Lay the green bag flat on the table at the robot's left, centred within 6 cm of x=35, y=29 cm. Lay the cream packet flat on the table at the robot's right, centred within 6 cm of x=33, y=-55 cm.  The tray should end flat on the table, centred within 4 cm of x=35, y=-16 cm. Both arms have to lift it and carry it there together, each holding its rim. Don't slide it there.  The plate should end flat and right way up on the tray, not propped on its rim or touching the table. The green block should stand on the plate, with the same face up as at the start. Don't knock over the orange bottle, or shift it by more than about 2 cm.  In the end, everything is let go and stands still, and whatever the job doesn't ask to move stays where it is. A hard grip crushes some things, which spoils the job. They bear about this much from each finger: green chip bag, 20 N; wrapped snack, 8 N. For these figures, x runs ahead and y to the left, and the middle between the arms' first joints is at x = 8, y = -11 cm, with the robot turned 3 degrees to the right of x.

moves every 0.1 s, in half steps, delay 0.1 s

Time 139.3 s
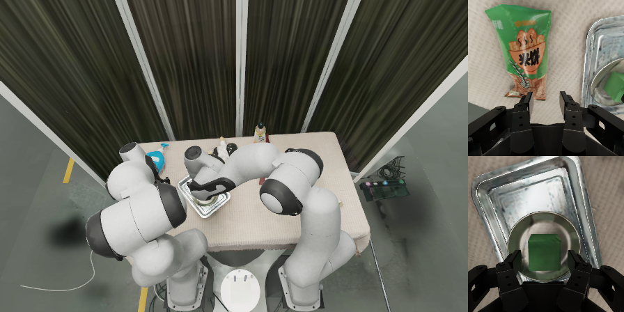C557 R461785389501600502591498541050e542657334 L419777371522596481580493559036e445640301

R515470524483490499485 L545538566504488488500
R514488538477484500495 L546546559504488491500
R511504548471478499500 L548552555505488492500
R505512551467476499500 L549554552505488492500
R503518566462476500500 L547556542503490493500
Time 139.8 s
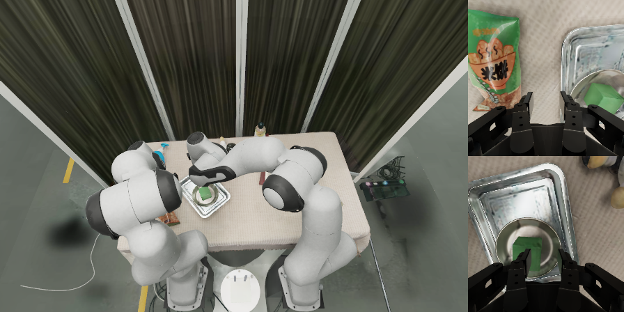C557 R466781398505600494587499549035e544659339 L427785380528594483577488562036e441642312

R500520575461474501500 L540556531502492496500
R495518569462476503500 L532550525503492498500
R489524563463476504500 L521534520502492499500
R487528551465478505500 L513518518502492499500
R485528540468480506500 L508506516504492500500
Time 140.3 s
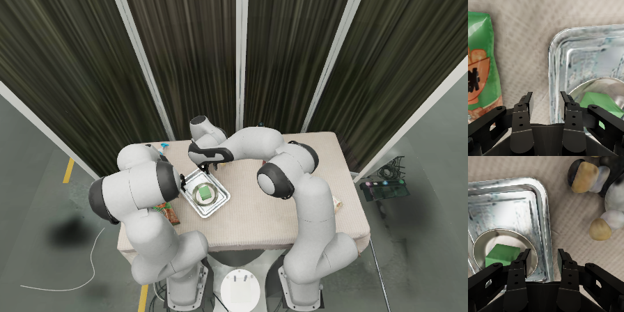C557 R471785412511597478580504560035e542671351 L432793382530594482577487563036e439644320

R485524533473484505500 L506500517504492500500
R484514519478488506500 L507500515504492500500
R484512508485490507500 L507500515504494500500
R485512495488492507500 L506500510
R486510485490494506500 L504500507
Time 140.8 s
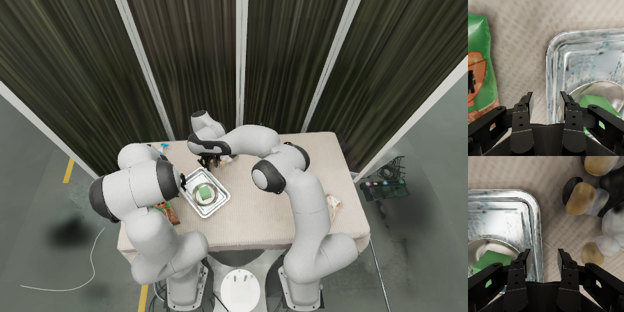C557 R470791418512595471577510563035e540681357 L432793384530594485575486564036e439644321

R487510482491494505500
R487510482491494505500
R485510483491496505500
R486510485494496506500
R485506488494496506500
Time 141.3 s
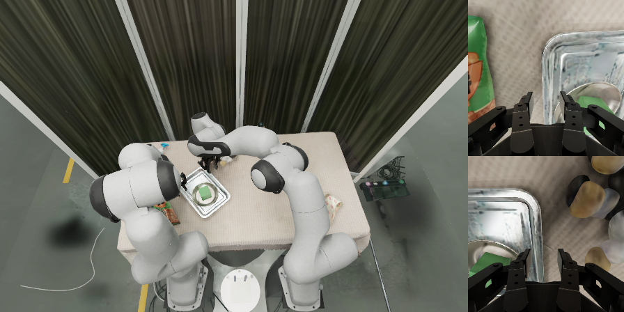C557 R470794416512594469577511563035e539683358 L433793385530594486575486565036e439644321

R487500490494496506500
R486498492495496508500
R486494492497496507500
R486494492497496507500
R486494492497496507500
R487494494497496507500
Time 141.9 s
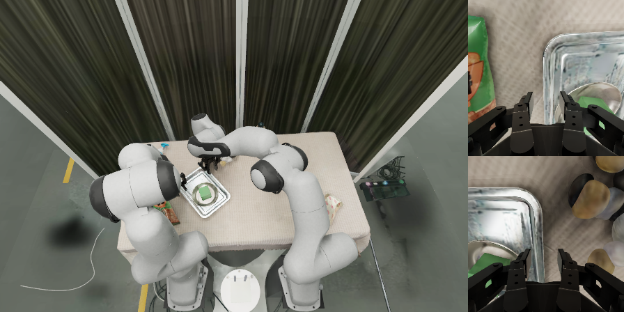C557 R470795416512594469576511564035e539683359 L432793384530594486575486565036e439645321

R490496495496498505500
R492496495
R496498498
hold
hold
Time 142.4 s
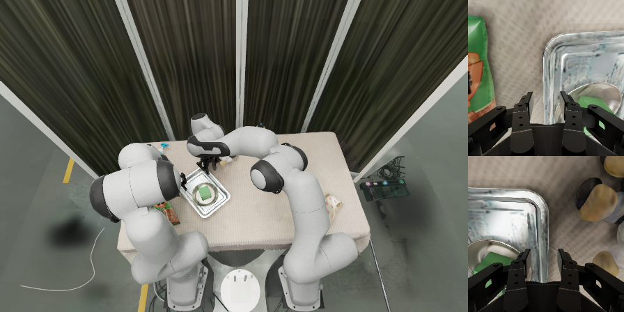C557 R468794415510594468575514565035e539683358 L432793384530594486575486565036e439645321

hold
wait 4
R503498498
R503498498
R506510494 L502512496
R507520489 L507524496
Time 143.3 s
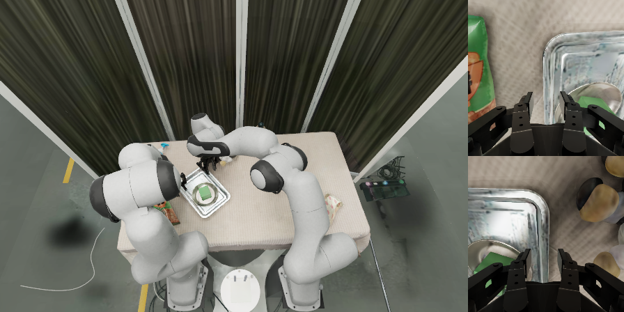C557 R468794415510594468575514565035e539684359 L432793384531594485575486565036e439645322

R508530486 L509532495
R507534484 L511536495
R506532487 L513532499
R505530490 L513526502
R505526492 L511522503
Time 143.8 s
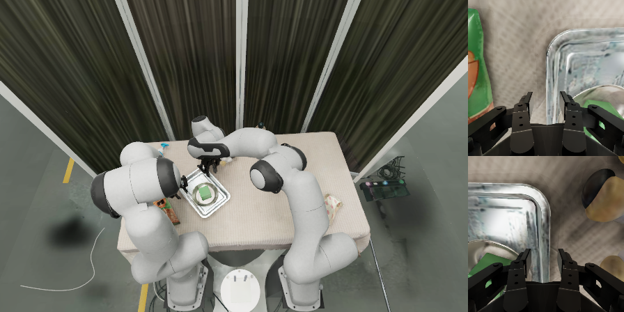C557 R469799413511593465575515564035e539685359 L434799383530594484575487565036e438646325

R506524494506502501500 L509518504
R504522495506502501500 L509518504
R504522495506502501500 L511518503
R505518497506502501500 L511514503
R503514498506502501500 L509508504
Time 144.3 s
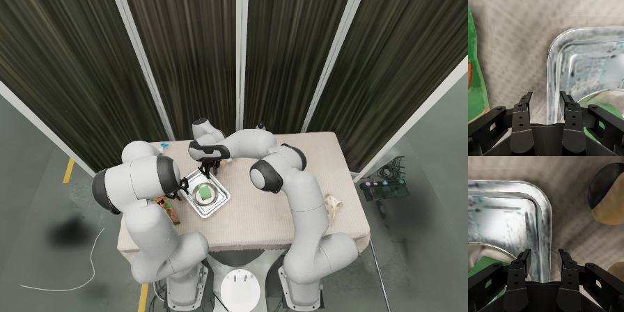C557 R469802412511593465575515564035e539686360 L434802382530594484575487565036e437647327

R504510500506502501464 L508504505502502499464
R503508501506502501464 L509502506502502499464
R503506501506502501469 L507500507502502499468
R507508503507502500479 L504502502502502499478
R509508504507502500484 L500502500501500497483
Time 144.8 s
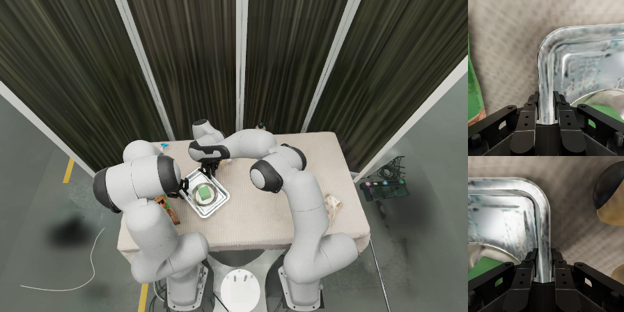C557 R469802411510593465575516564016e539686360 L435802383529594485575487564018e437647328

R509508504506502499484 L500502500501500497483
R508508505506502499484 L502502499501500497483
R508508505
R508508505
R508508505
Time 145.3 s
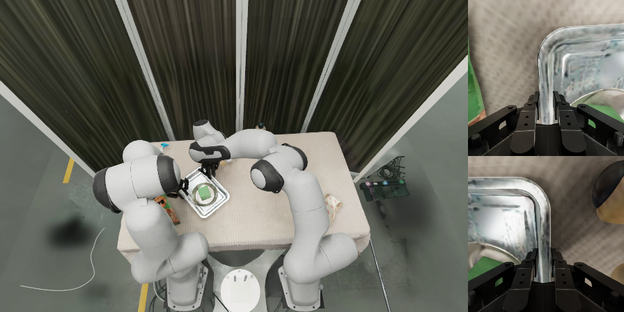C557 R469802411509594466575516564016e539685359 L435802383530594485575486564017e437647328

R508508505
R508508505
R508508505
R508508505
R508508505
R508508505
R508508505
R508508505
R508508505
R508508505
R508508505
R508508505
R508508505
R508508505
R506494501502500499490 L501490497
R502478499 L501478497
R502468499 L501468497
R502458499 L501458497
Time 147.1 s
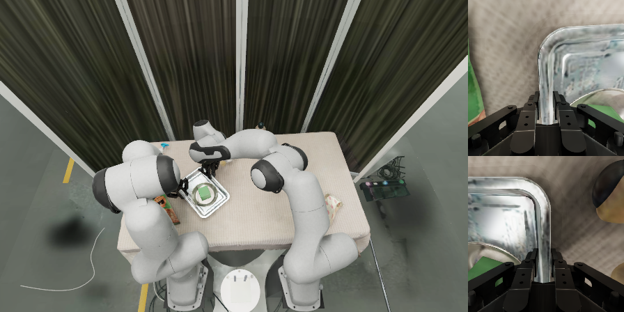C557 R469802411509594467575516564016e539684359 L435802383531594485575486564017e437647327

R501458502 L499458498
R499458503 L497460499
R498462501 L497462499
R498466501 L496466498
R498470501 L496470498
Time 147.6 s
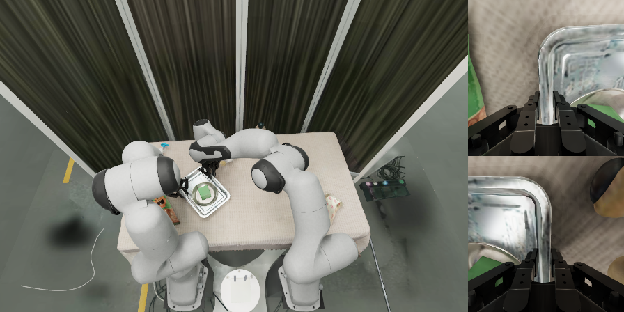C557 R469800411509594468575515565016e540682358 L436799383531594485575485564017e438647326

R497474499 L496476498
R497480499 L495484496
R499486498 L497492495
R498494497 L497500495
L498506497
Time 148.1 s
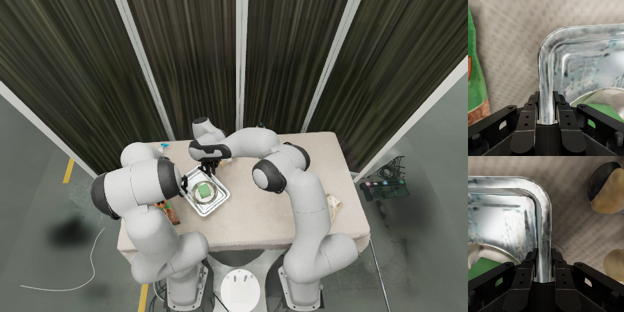C557 R469796411509594468574515565016e540681358 L435795383531594485575485564017e439645323

L498508497
L497508499
L498508501
L498508501
L498508501
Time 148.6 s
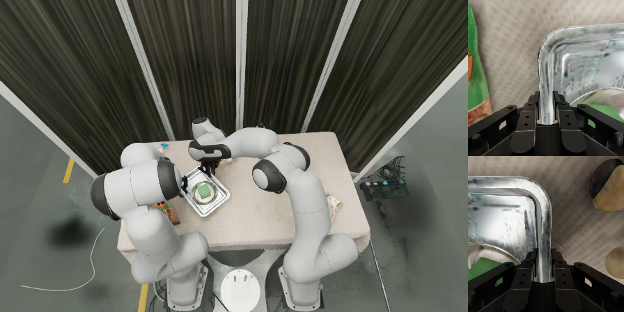C557 R469796410510594467575515565016e540681358 L435796383531594485575485564017e439645322

R499502503 L498508501
R499502503 L498508501
R499502506 L498506501
R515494498498504501490 L512498497501502502490
R531484490 L526488493
R550474481498508501490 L543480485500506500490
R563464473501508502490 L554470481500508500490
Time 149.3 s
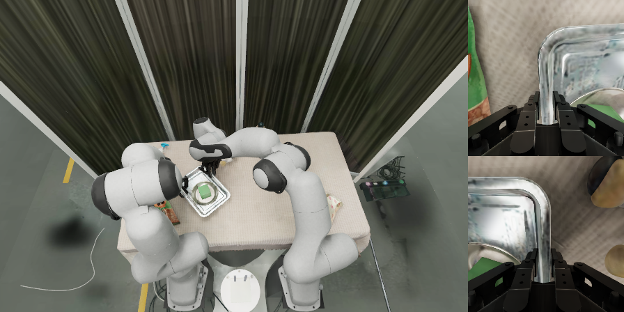C557 R471796410509593465576516563016e542679357 L437796382530594484576486563017e440645321

R573460467503508501490 L562464476502508499490
R577458462504508502490 L568462470502508499490
R587464454506506501490 L578468463501508497490
R593470450507506503490 L585474459501506497490
R574478459507504503490 L568480465
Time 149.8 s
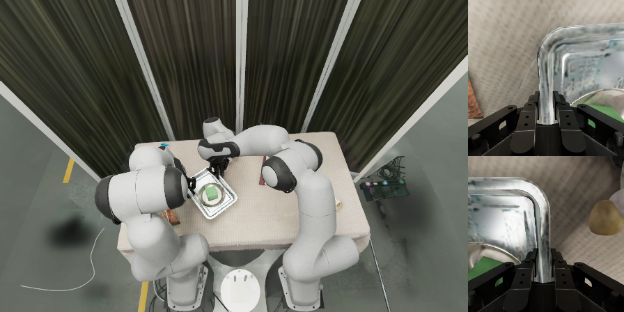C557 R483793405508593463580516558016e549671354 L448792379528595483580487558017e444643317

R576482460507504503490 L571484466500504496490
R578486459508502505490 L572486465501504497490
R563488468508500505490 L559488473
R571488466508502505490 L567488471502504496490
R577488464508502505490 L573488469
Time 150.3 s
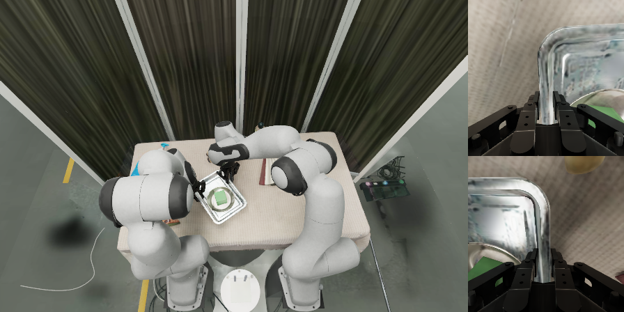C557 R495792398507593463583515554016e555662348 L459792374527594481582487555017e448642312

R562488471506500506490 L560490475
R570488469506502506490 L568488472503504498490
R577488464506502506490 L573488469503504498490
R560488472508500505490 L558490476
R569488467508502505490 L568490472503504498490
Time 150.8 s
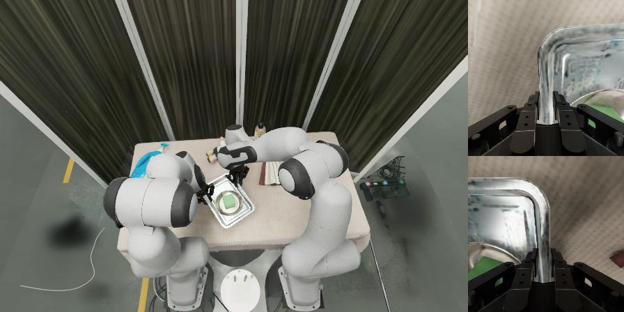C557 R506792393506593462585516551016e559657343 L469792371527594480584487553017e451641310

R575488466508502505490 L571490470502504499490
R560490472508500505490 L558490476
R570490469508502505490 L568490472501504497490
R577490464508502505490 L574490471502504496490
R562490471508500505490 L560492475
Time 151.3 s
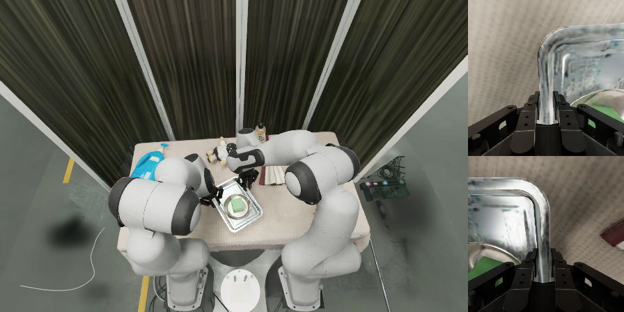C557 R518791387504592462587516547016e563652337 L480791366526594479586487549017e454641308

R568490470508500505490 L566492474502504496490
R570490469509500504490 L568490472
R555490475509500504490 L555490478
R550496478508498505490 L550498481503502498490
R543504483508498505490 L543504483
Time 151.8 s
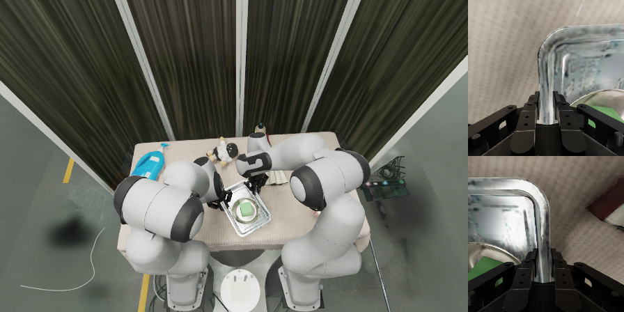C557 R529791382503593462588515545016e565649331 L490791362526594478588487546017e456641307

R534514486508498505490 L534516486
R527524490508496505490 L529524489
R520532495508496505490 L522532494
R515534498507496503490 L518534496
R514530501505494504490 L515530498
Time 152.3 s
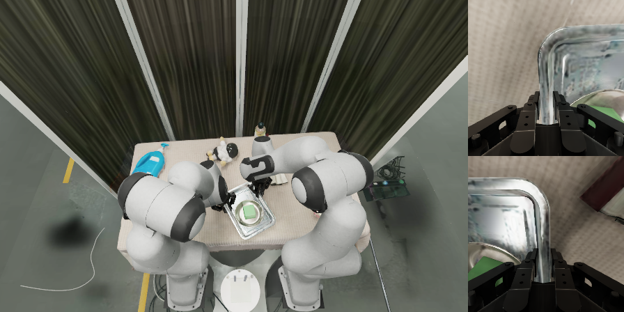C557 R532794380502593464589515544016e566648331 L492795361524595480588487546017e457641309

R513530502504494502490 L515528498497500495490
R512526504504494502490 L514526501499500494490
R513520506506494501490 L515520502499500494490
R514518508506494501490 L517520504499498494490
R515518509506492501490 L518520503499498494490
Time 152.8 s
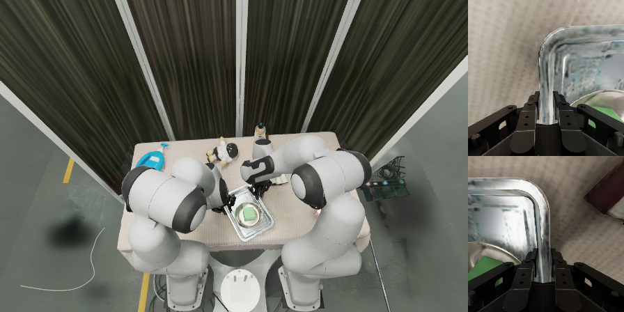C557 R531798379500593463589517543016e566650333 L492798360524595480588488545017e458642314

R515520509506492501490 L518520503499498494490
R515520509504492500490 L518522503499498494490
R515518509506492499490 L517518501498498492490
R513512510506492499490 L518514503498498492490
R513508510506492499490 L517510504499498494490
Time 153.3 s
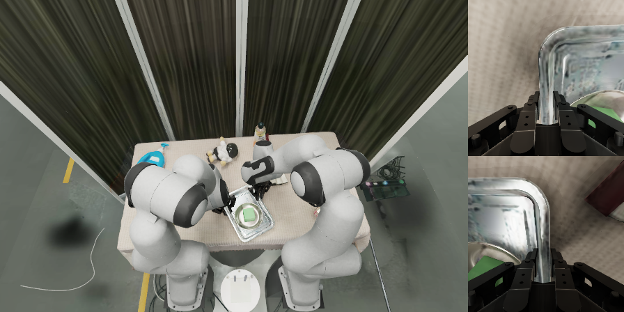C557 R532801379500593463589517543016e566651335 L492801360524595479588488545017e458643317

R512506512507492500490 L517506504499498494490
R512504512507492500490 L517504504499498494490
R512504512507492500490 L517504504499498494490
R511504510504494500490 L514504503499500494490
R509504506504494500490 L510502501
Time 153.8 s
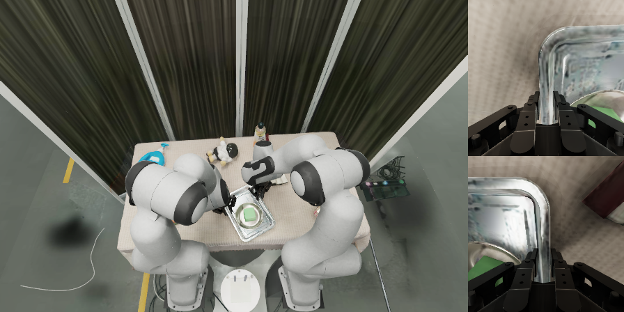C557 R533801380501593464588516545016e566651335 L493801360525595480588487546017e458644318

R504502502 L506502499
hold
hold
hold
hold
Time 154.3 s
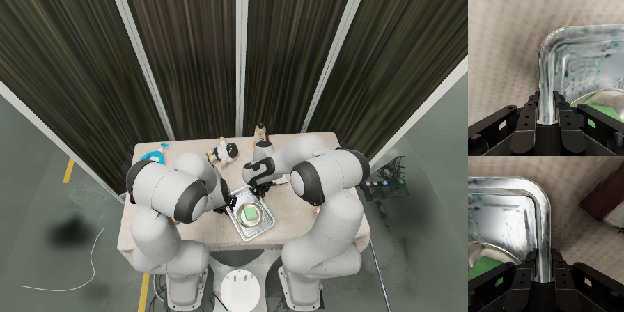C557 R533801381501594466587516546016e566651335 L494801361527594480587486547017e458644319

hold
hold
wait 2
R501498497500500500520 L501498497500500500519
R502496499500500500520 L499496498500500500519
R502496499500500500520 L499496498500500500519
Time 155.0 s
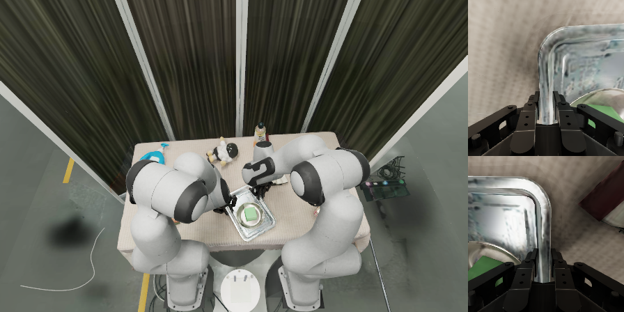C557 R533801381502594466587515547025e566650335 L494802359527594478588486546026e458644319

R500498496498500501511 L498492508503498501511
R497482499 L492472521
R495468503 L486452527506496501500
R495448508 L481432530506496501500
R496434512 L475416539508496502500
